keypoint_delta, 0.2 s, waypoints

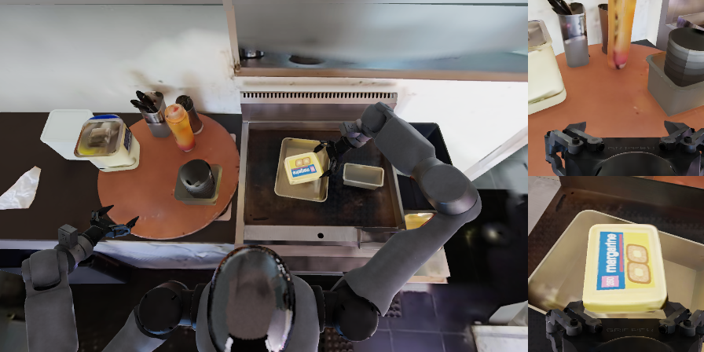R 177 1032 524, -56 81 -14, -23 0 97, 97. L -490 990 339, 31 58 75, 92 1 -39, 102. Camera 1182, -2 90 43, 100 2 0

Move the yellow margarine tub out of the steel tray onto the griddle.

R500460500496500511501498492
